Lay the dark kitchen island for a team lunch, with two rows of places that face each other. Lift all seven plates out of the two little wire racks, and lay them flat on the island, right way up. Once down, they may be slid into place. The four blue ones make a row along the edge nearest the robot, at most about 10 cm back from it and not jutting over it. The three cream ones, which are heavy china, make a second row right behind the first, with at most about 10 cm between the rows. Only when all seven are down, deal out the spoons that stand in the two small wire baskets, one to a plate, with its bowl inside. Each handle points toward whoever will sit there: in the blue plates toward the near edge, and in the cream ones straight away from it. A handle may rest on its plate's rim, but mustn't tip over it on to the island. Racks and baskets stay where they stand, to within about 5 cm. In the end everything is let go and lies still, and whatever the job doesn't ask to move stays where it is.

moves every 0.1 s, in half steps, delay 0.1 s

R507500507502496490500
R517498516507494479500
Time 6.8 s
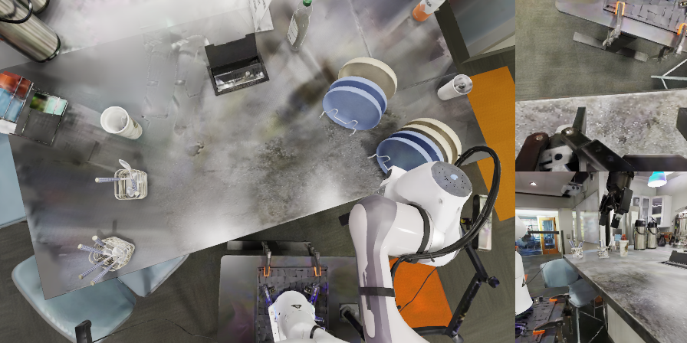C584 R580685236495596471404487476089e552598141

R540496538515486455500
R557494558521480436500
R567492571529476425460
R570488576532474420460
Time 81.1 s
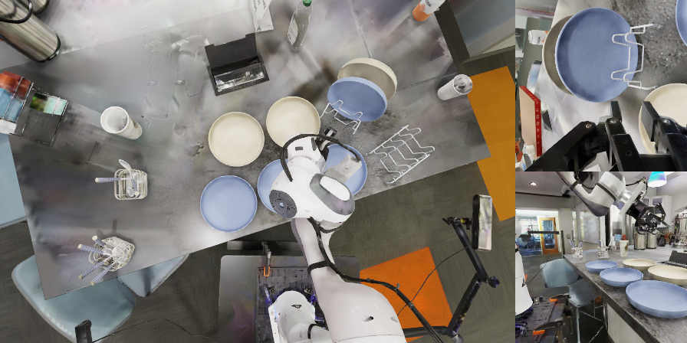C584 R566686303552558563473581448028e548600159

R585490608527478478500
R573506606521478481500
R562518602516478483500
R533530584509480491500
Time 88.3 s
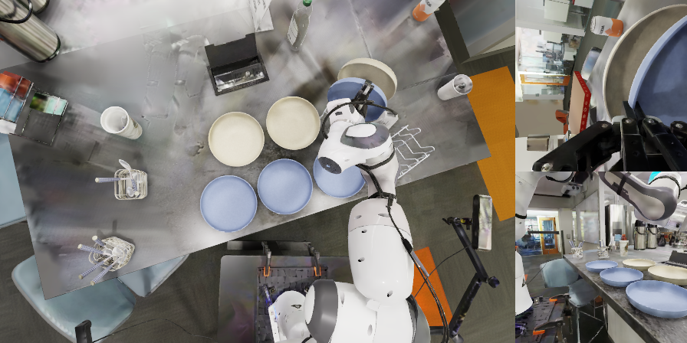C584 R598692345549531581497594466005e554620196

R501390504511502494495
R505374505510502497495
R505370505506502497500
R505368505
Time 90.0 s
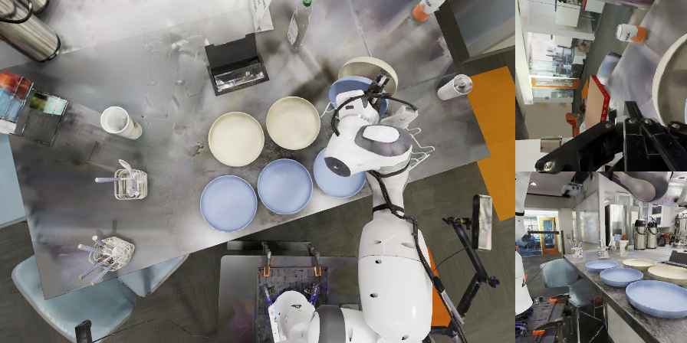C584 R598668342551526582498595470000e553613187

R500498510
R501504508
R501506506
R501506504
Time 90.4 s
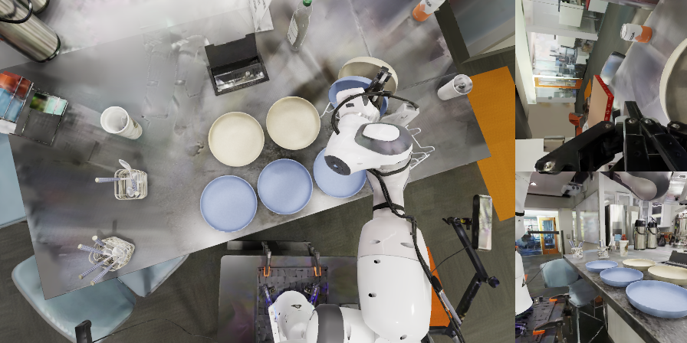C584 R597667343551525582499596471000e553613187

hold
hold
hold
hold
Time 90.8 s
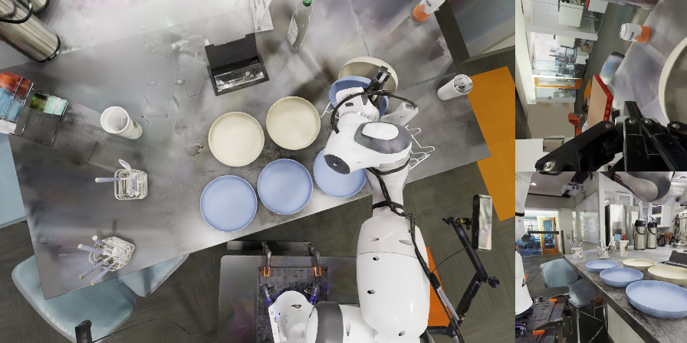C584 R597668344551525582499596471000e553614188

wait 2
R494504485496498503500
R486510472494496503500
R471526440493494505528
R458540409489492508528
R448556385489490508525
R442566371489490506515
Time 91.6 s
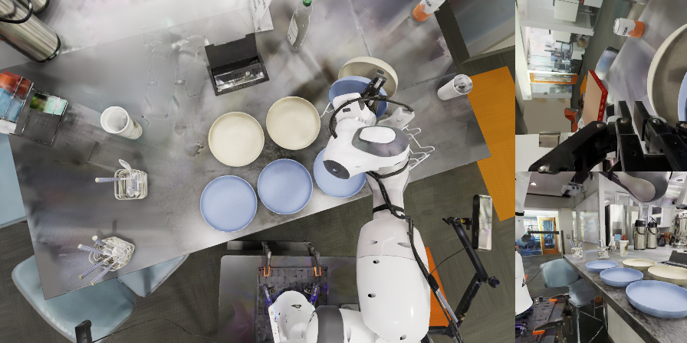C584 R595672340548529583498595468017e553612186

R453562392490494503506
R467554416492496503500
R482532448
R492518471
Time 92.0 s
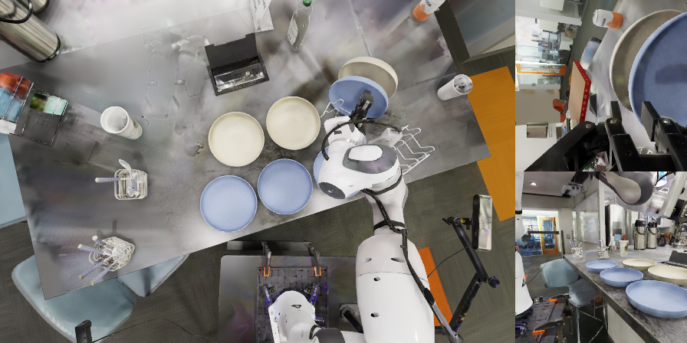C584 R589682329544534583497593463028e552608179

R495504481
R493498483
R493498483
R493498483
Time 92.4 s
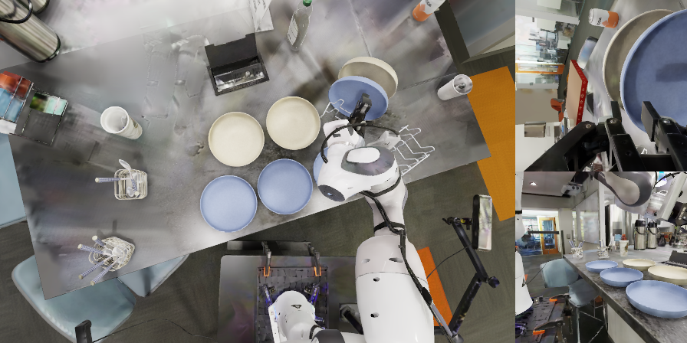C584 R589683328543535583496593463028e552608179

R493498483
R493498483
R496496484
R498494486
R502492488
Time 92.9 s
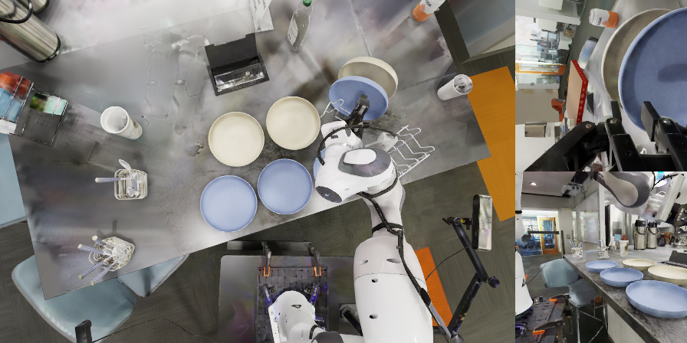C584 R588684327544534583497593463028e552608178

R505494491
R504498497
hold
R501504504
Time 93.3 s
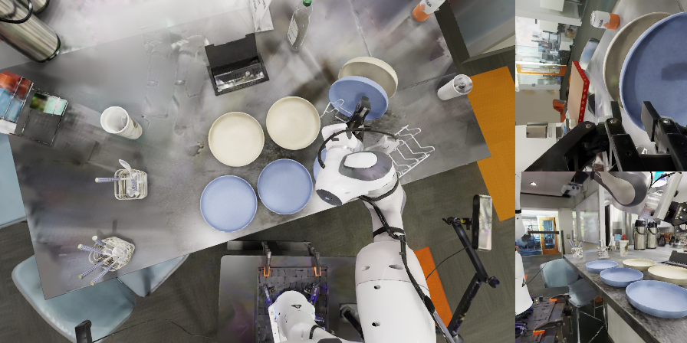C584 R589683325544534583497593464028e552607176

R499504504
R501504504
R501504504
R501504504
R501504504
R501504504
R501504504
R506508515500502498500
R512512524
R522522549500506500500
R529530572498508500500
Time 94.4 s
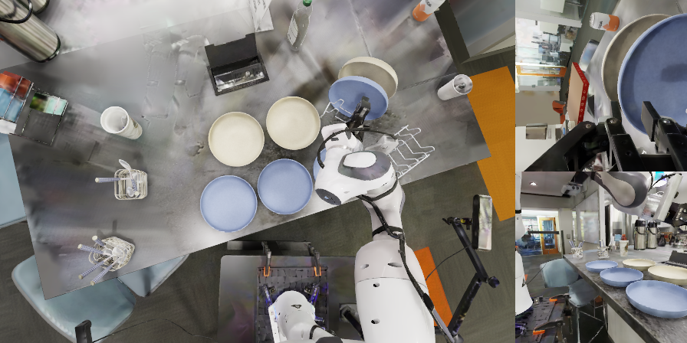C584 R589684326545534583497593464028e552608178

R538536591498508502500
R544540603498508500500
R543538597
R538532589
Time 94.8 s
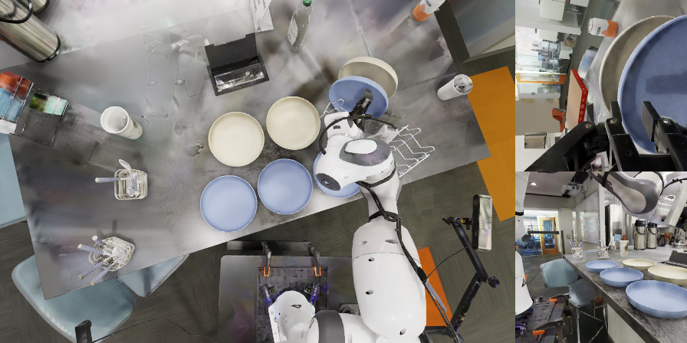C584 R595689335549533580496593464028e553613186

R528522575
R520514562
R509508547497496505500
R501504536497494505500
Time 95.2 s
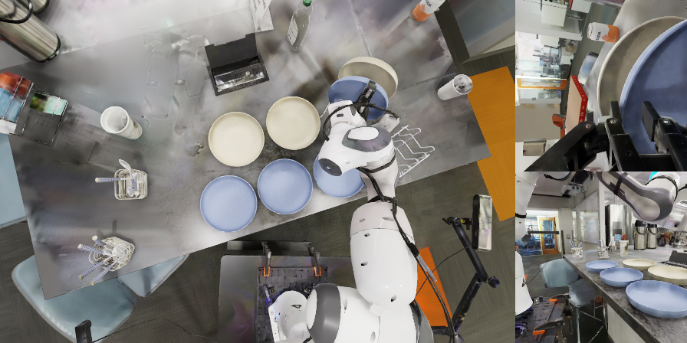C584 R600693343551532579496593464028e554620195

R498500527497494505500
R495498521497496505500
R493498517497496505500
R490498516497496505500
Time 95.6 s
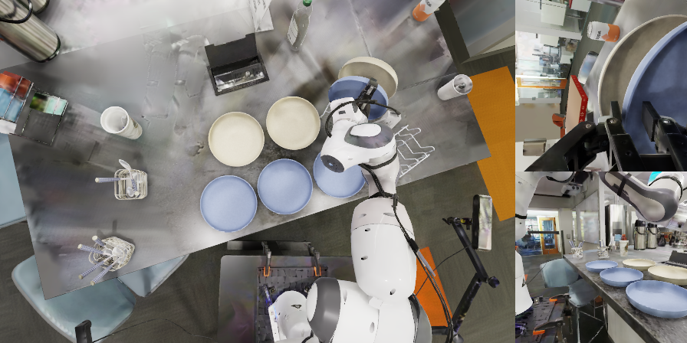C584 R601693345551533580496593464028e555621196

R490500516496496503500
R494500513
R498502510498498502472
R501502506498498502472
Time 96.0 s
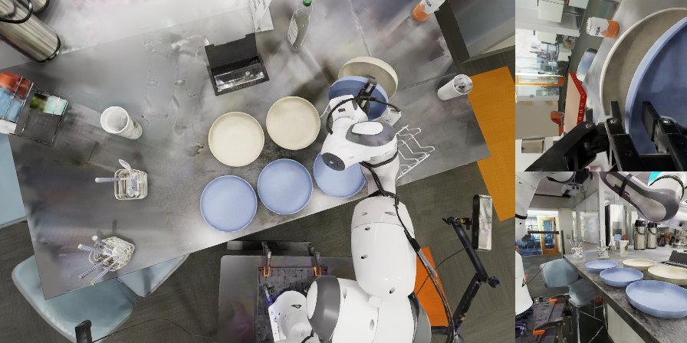C584 R600693346549534580495593463026e555622197

R502500502500500500475
R504500499500500500486
R501502496500500500495
R501502496500500500495
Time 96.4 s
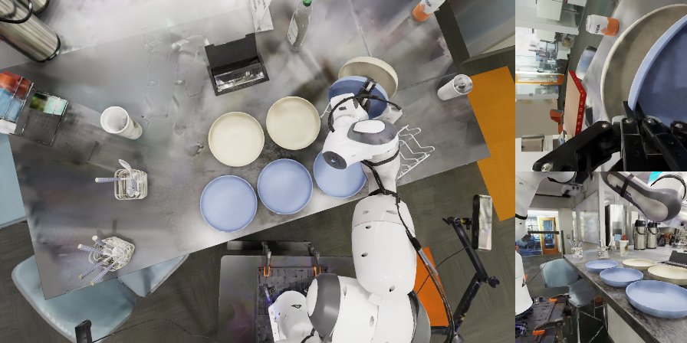C584 R600693347548535580495593463004e556623198

R501502496500500500495
R501502496
R501502496
R501502496
R501502496
R501502496
R501502496
R501502496
R501502496
R501502496
R501502496
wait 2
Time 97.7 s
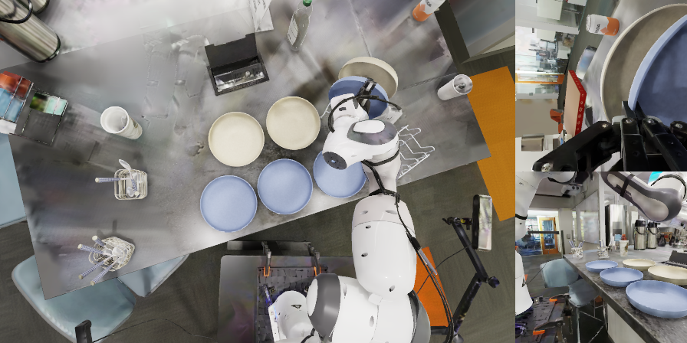C584 R600693347548534580495593463004e556623198

hold
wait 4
R499496496506502497495
R497490496509502493495
R495466497515502490495
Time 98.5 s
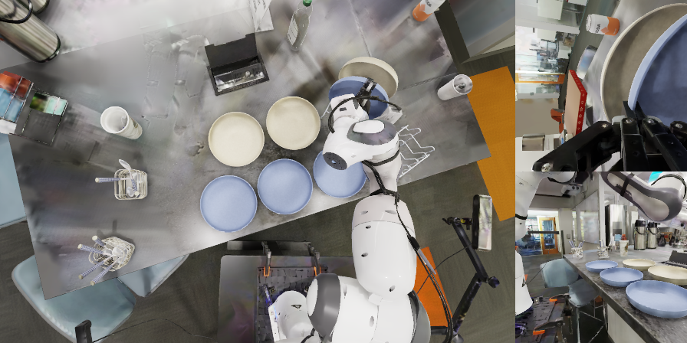C584 R600693347548534581495593464004e556623198

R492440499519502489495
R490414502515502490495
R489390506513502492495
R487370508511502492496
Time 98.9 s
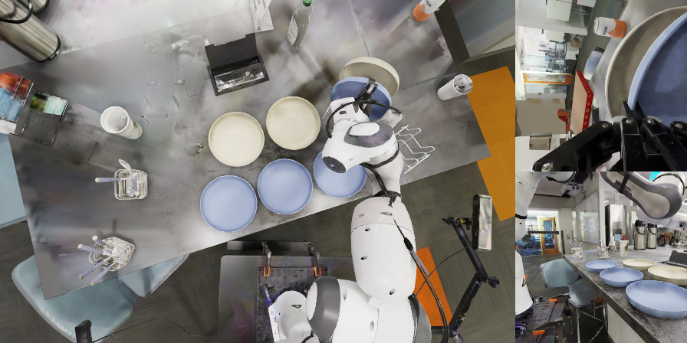C584 R601690346549529582498595468004e555621196

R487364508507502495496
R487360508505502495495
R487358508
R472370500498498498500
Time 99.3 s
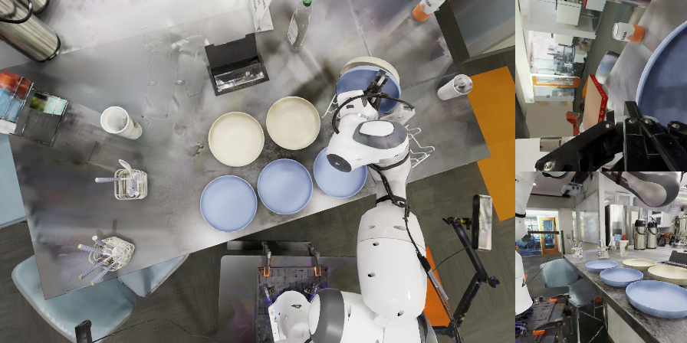C584 R601674346551526582499596471000e555617192

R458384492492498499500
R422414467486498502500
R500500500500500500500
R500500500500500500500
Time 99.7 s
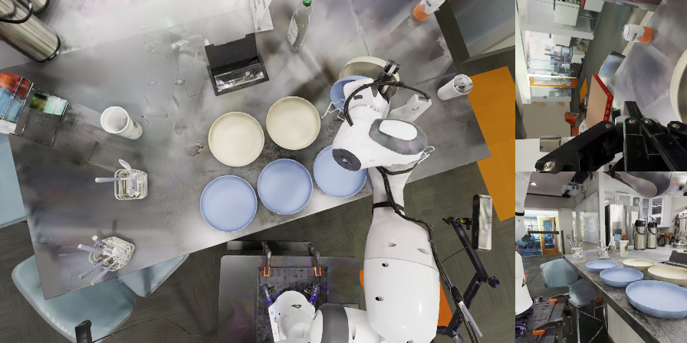C584 R597660344550529582498595468000e554613187

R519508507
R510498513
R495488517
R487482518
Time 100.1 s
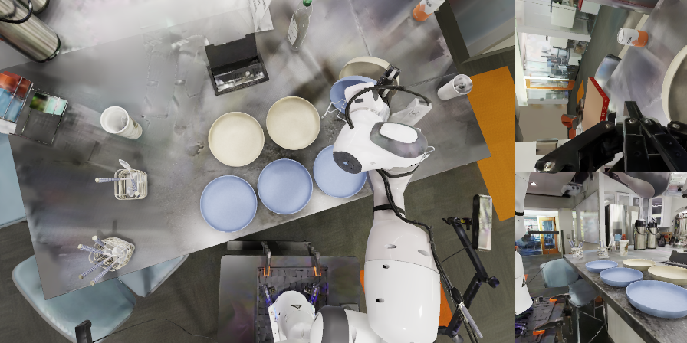C584 R600663342552530580497594467000e554613186

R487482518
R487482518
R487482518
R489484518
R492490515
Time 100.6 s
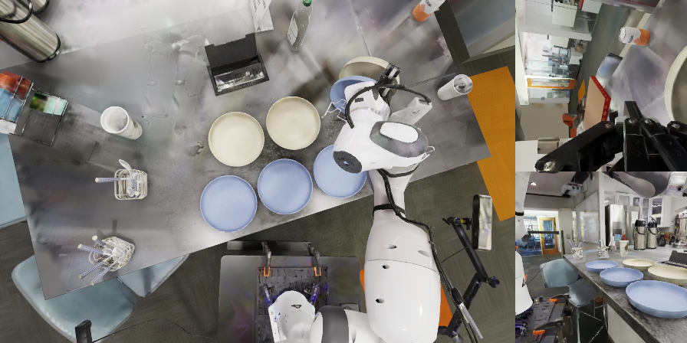C584 R599661343551529581497595468000e554613186

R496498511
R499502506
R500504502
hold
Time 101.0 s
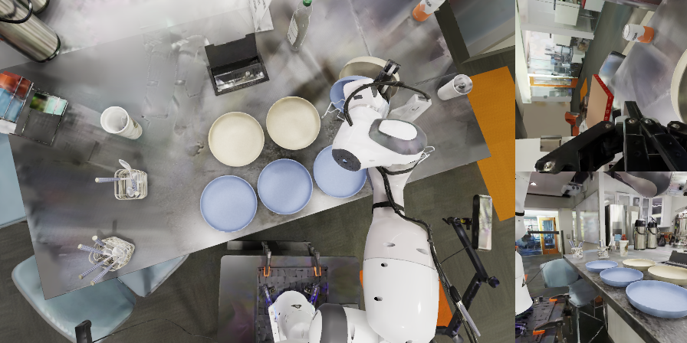C584 R598661345551528582498595469000e554613187

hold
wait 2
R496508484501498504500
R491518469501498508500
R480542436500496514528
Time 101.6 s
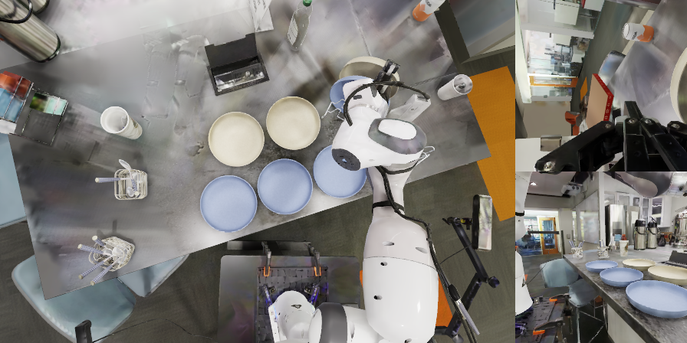C584 R598661345550528582497595469000e554613187

R473564405501494518528
R469584379499496520525
R465594364501496520515
R474584385500498516506
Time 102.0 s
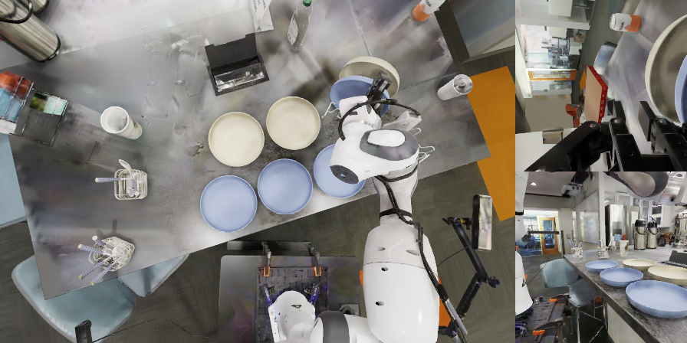C584 R595671337545531584491595470025e554611184

R486570411502500512500
R498540446503504506500
R503518469
R501502480
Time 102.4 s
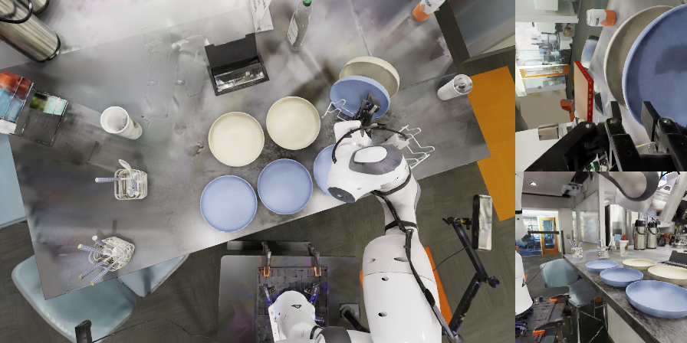C584 R593683328541535584485594468028e554609180

R502494484
R502494484
R502494484
R502494484
R502494484
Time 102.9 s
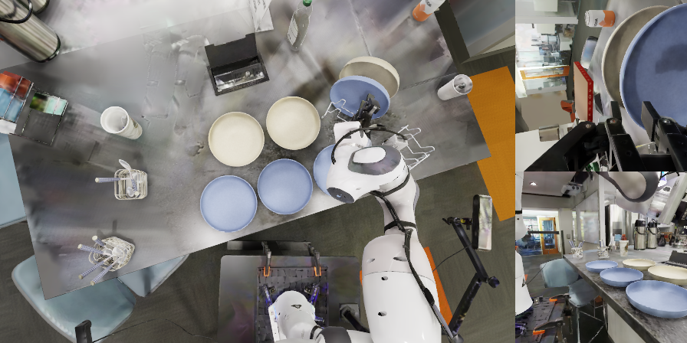C584 R593684328541535584484594469028e554609179

R501494482
R500494484
R500494488
R499494492
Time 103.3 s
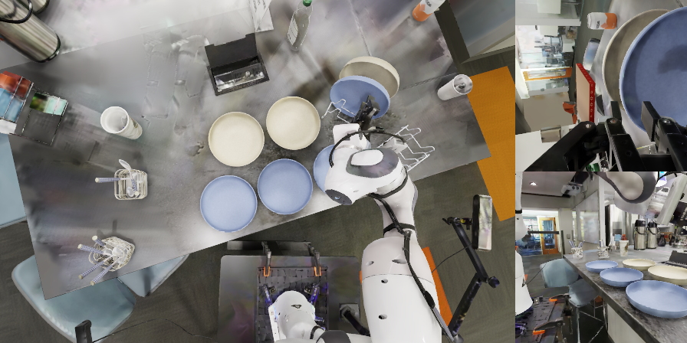C584 R593683326542534584485594470028e554608178

hold
hold
R501504504
R501504504
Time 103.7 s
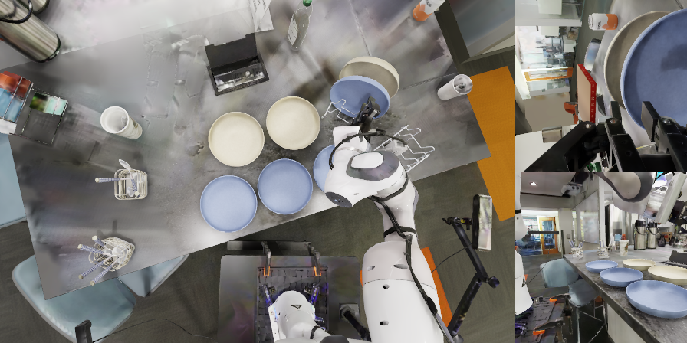C584 R593683325543533584485594470028e554607177

R501504504
R501504504
R501504504
R501504504
R501504504
R501504504
R506508515
R512514524
R523524547498502500500
R535530570
R542536587498504502500
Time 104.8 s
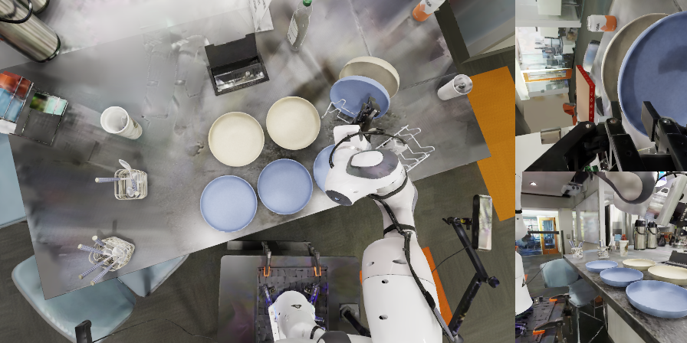C584 R595685326543533584485594470028e554609179

R543540597
R537538594
R531534586
R521526572494498503500
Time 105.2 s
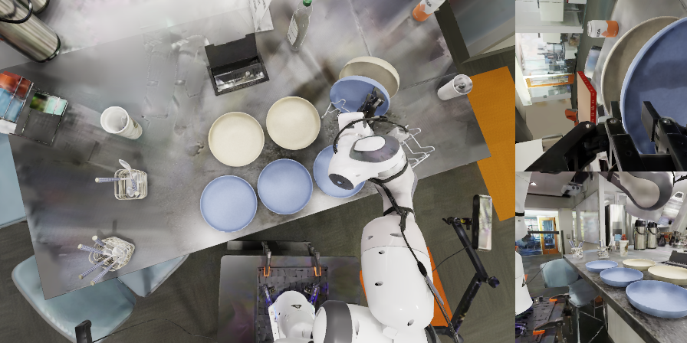C584 R601690336546532583485595471028e556615189

R515518558494496503500
R507510543494496503500
R503504534496494503500
R500500526496496503500
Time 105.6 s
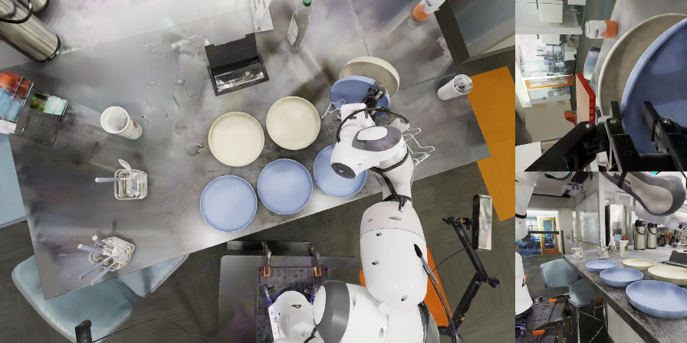C584 R604693343546533582484594471028e558620195

R497500521496496503500
R495500517494496503500
R494500513494496503500
R494500513494496503500
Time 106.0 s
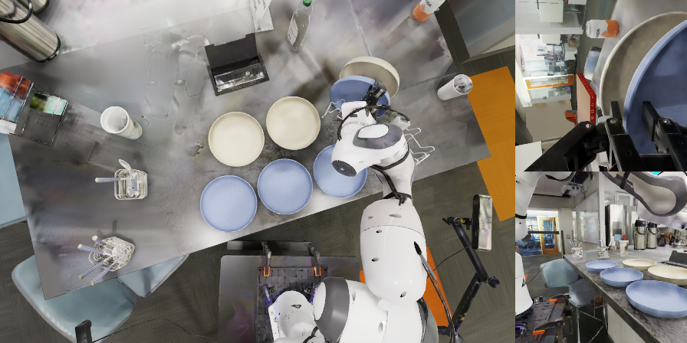C584 R605693344546533582484595471028e559622196

R496500511494496503500
R498500510496496503472
R499502508498498500472
R501502504498500500475
